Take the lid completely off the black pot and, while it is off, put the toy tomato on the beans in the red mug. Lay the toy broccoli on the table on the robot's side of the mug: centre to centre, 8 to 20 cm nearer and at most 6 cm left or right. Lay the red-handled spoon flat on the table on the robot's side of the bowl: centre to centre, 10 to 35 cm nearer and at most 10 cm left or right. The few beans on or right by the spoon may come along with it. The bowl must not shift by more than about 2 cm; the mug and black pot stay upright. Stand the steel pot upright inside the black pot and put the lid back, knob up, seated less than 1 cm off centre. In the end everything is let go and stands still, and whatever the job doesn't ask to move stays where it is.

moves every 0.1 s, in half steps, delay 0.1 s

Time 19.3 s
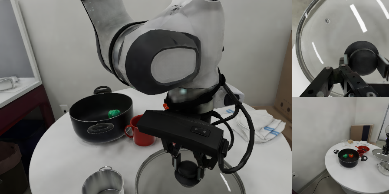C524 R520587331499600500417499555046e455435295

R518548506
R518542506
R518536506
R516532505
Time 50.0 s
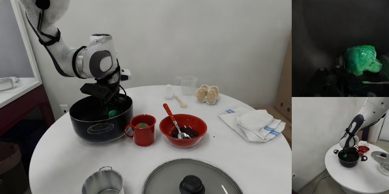C524 R461604430500600508417495555059e431465339

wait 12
R498486496
R498476496
R501454496
R504436495
R506396492
R504362485
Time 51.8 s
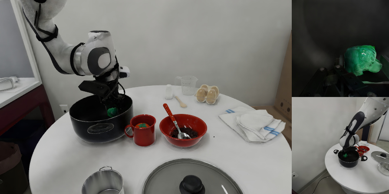C524 R460596431500600510417495555059e430458337

R504338478
R503326472
R503372472
R503422472
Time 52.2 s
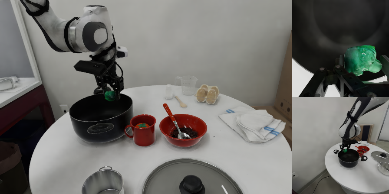C524 R460576431500599510417494555059e429449332

R505470476
R508496483
R508500489
R511496496
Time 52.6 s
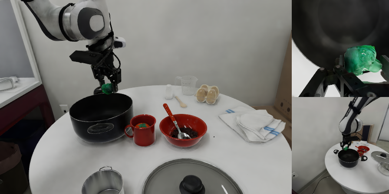C524 R459573428500600509417495555059e428444328

R510492500
R509492502
R505492504
R504494505
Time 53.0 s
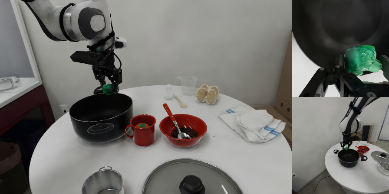C524 R460572427500600508417495556059e428444328

R502496504
hold
hold
hold
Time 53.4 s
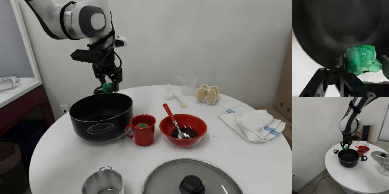C524 R460572428500600508417495556059e428443328

hold
R506502482498494499490
R510500460498490499490
R516498432500482500490
R521494408500478500490
R520488406502476501490
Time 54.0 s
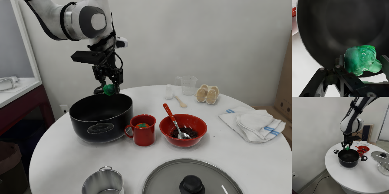C524 R463573422500600506414497551059e429441326

R518486402504474501490
R511484401504470501490
R510484400504468501490
R509484397504464501490
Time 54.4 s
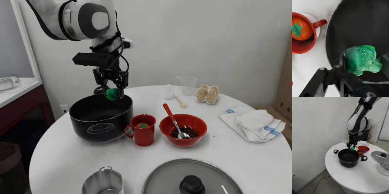C524 R467572406498600504408497538059e431435318

R509484397507462500490
R511484398507462500490
R511484398507462500490
R511484398507462500490
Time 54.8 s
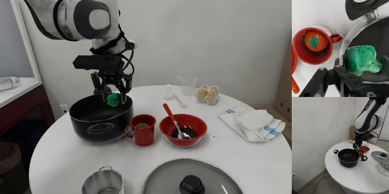C524 R470571393497600504403496524059e432430311

R510484403507462500490
R510484403508460499490
R510484403508460499490
R510482403508462499490
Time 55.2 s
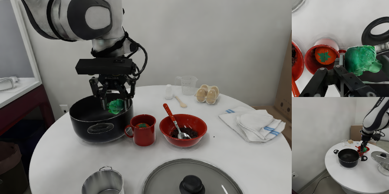C524 R474570379496600503400496505059e433426304

R510490406507462500490
R510498410509464502490
R506522422510464500490
R503542432510466500490
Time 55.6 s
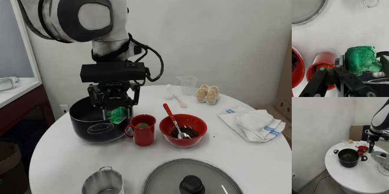C524 R476571364494600502401494487059e434423298

R498566456508466499490
R494582478508468499490
R492596497508468499490
R493604510507470500490
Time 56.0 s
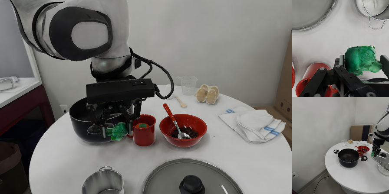C524 R476580357493600502404494471059e438426299

R496602512507472500490
R502578517507478500490
R507568520508484499490
R509558522508488499490
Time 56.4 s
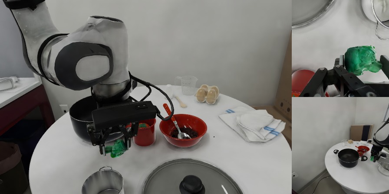C524 R474593357492600501408493461059e444432305

R507552520507492498490
R506546519507492498490
R507540518507494498490
R508534516507494498490
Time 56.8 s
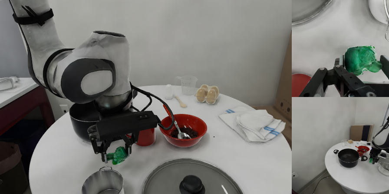C524 R473599358492600502409493459059e448437308

R509530514507494498490
R509528514507494498490
R508528513507494498490
R509528512507494498490
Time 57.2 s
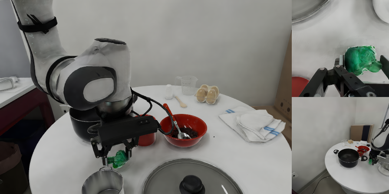C524 R473602358491600502410493457059e450440310

R509522512505496496490
R509516512505496496490
R510510510505496496490
R510508510505496496490
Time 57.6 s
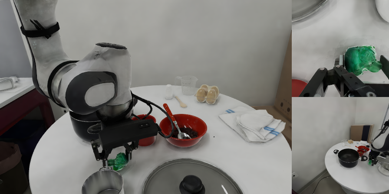C524 R473604358491600502410493457059e451441311

R510506510505498496490
R510506510505498496490
R507506508505498496490
R504506505
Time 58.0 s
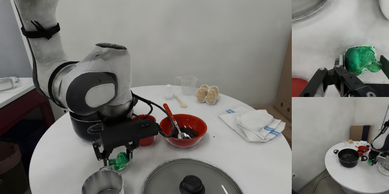C524 R474604359493600503410495456059e451442311

R502504501
hold
hold
hold
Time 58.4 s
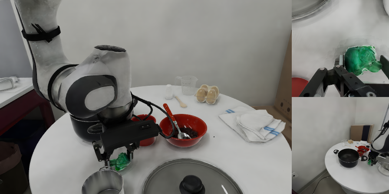C524 R474605360493600504410496456059e452442312

R500498500500500500515
R500498500500500500515
R500498500500500500515
R500498500500500500509
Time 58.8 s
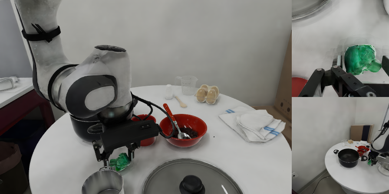C524 R474605360493600504410496456073e452442312

hold
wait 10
R502468497
R504440495
R505412486
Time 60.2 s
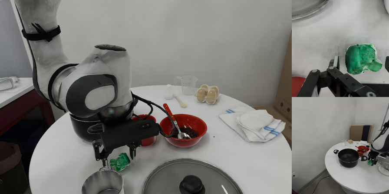C524 R475603360494600505410497456074e450440310

R502392474496500499500
R499390457
R497394443494500498500
R496412425494500495500
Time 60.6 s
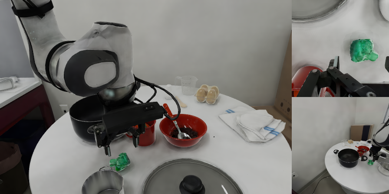C524 R479589358496600504410498456074e445432303

R497430413494498495500
R495454426494500498500
R497468428494500498500
R497476433
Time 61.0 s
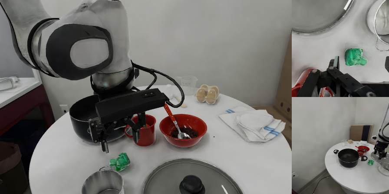C524 R480581349499600503410500456074e439425296

R499482437
R499484447
R499488454497500498500
R499492462
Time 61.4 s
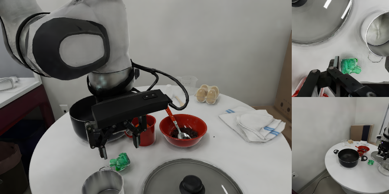C524 R481580341499600501410500456074e437423293

R497496468
R498498473
R499498474
R501500476
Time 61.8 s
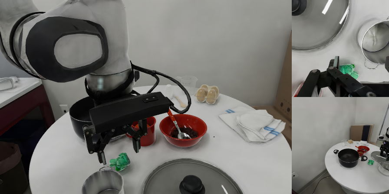C524 R481580338499600500410499456074e437422292

R502500474
R500498480
R501496486
R499494492
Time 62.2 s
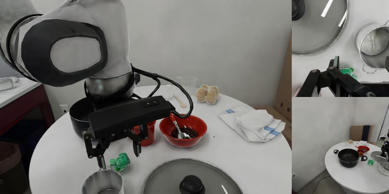C524 R481581335499600500410499456074e437422291

R498494493
R498494493
R498494493
R499494494
R499496494
R500498497
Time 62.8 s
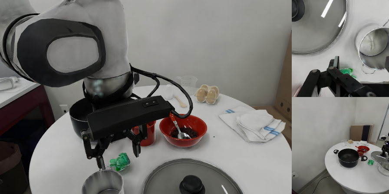C524 R481580335500600500410500456074e437422290

hold
hold
hold
hold
R500522500500500500467
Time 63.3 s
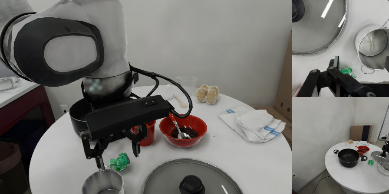C524 R481580334500600500410500456074e437422290

R498542496500500500467
R497542498500500500470
R496554499499500502479
R496556505499502502488
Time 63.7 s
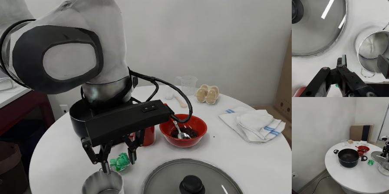C524 R481584333501600501411501455041e439423292

R498556509
R500554510
R502548514
R504544515
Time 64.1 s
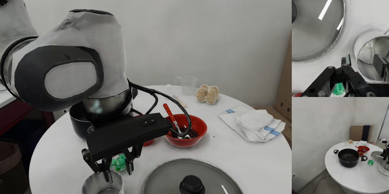C524 R480589332500600501411501455040e443426294

R504540515
R504538515
R502538514
R502534514
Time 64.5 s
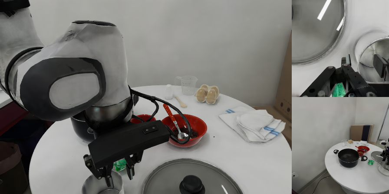C524 R480592332500600501411501454040e445428297

R501528516
R502524514
R502520514
R502518514
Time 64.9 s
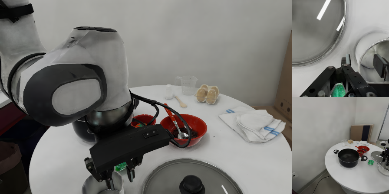C524 R480594332500600501411501454040e447430298

R502516514
R500516513
R499514512
R500512507
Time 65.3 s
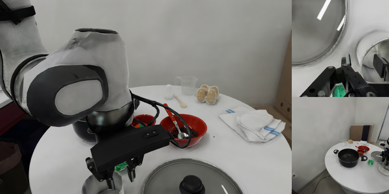C524 R480595333500600501410500455040e447431299

R502506504
hold
hold
hold
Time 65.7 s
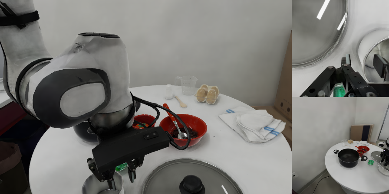C524 R481596334500600500410500456040e448432300

hold
R498496499
R498496499
R498496499
R498496499
R498496499
R498496499
R498496499
R498496499
R498496499
R498496499
R497498498
R497498498
R497498498
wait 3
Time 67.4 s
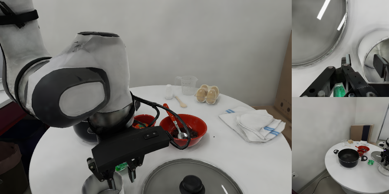C524 R481596334500600500410500456040e448431300

hold
hold
R500502500500498500460
R500502500500498500460
R500502500500500500463
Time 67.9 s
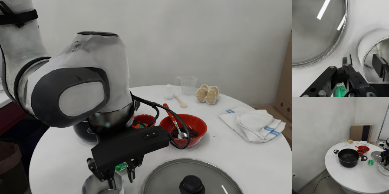C524 R481596334500600500410500456023e447431300

R500502500500500500473
R500502500500500500482
R500502500500500500491
hold
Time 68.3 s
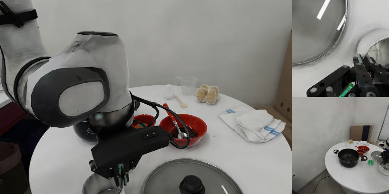C524 R481596334500600500410500456005e447431300

hold
R500486500
R502472501
R500444500
R500420500
R498382499
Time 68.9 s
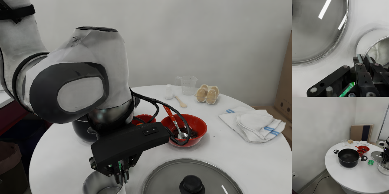C524 R481590335500600501410501456004e442427295

R496350495
R496376492
R493414490
R488456489
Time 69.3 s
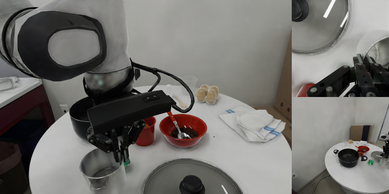C524 R482575335502600500410502456004e434420288

R487484490
R489494494
R496496499
R500494503
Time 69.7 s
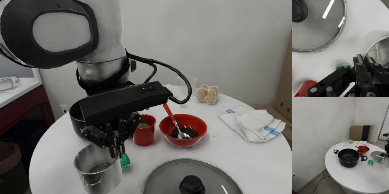C524 R480574333500600500410500456004e430418285

R502494504
R503494502
R503496502
hold
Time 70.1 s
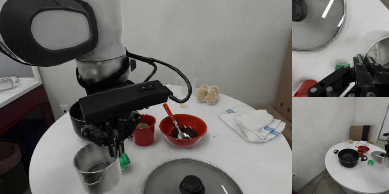C524 R480573334500600500410500456004e430418285

hold
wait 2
R501488506
R498474509
R496458529500504500496
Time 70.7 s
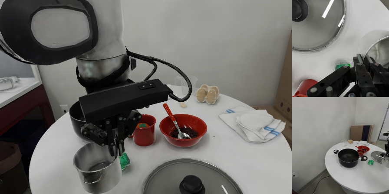C524 R480572334500600500410500456004e429417285

R491446546500508500496
R485448566500512500496
R479454582500518500496
R474470595500520500496
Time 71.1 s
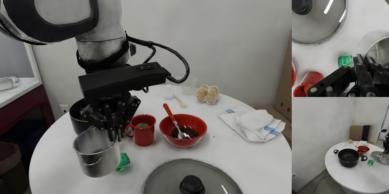C524 R479564341500600500409500459004e425416283

R473482600500522500496
R474490602500522500496
R476500602498522499496
R478510603497522500496
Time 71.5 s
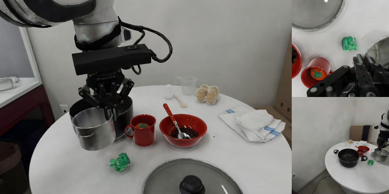C524 R474559357500600501405501468004e424416286

R481516603497520500496
R484520605497520500496
R486522606497520500496
R486522606496522499496
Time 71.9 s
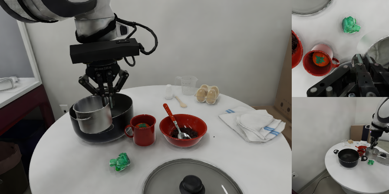C524 R471559369500600502403500475004e426418291

R486524606496522499496
R484524608496522499496
R486526606497520498496
R485532604497520498496
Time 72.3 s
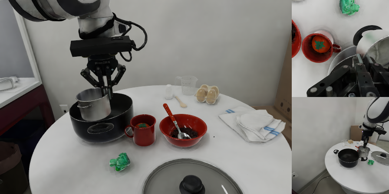C524 R467558386499600502401499485004e429422299

R488538600497520498496
R487548598497520498496
R490556597497520498496
R491570593495518496496
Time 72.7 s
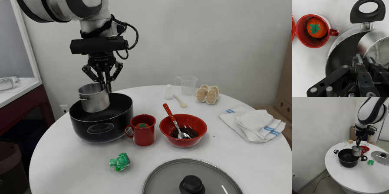C524 R464560397499600502400499493004e432427306

R494582588495518496496
R499596579495516496496
R500606570494514495496
R505616556495512494496
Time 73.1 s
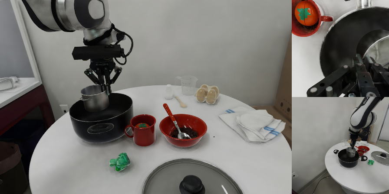C524 R461569408497600502400497499004e435434315

R507616548496510495496
R508596536498508493496
R511586528500506493496
R512576521502506491496
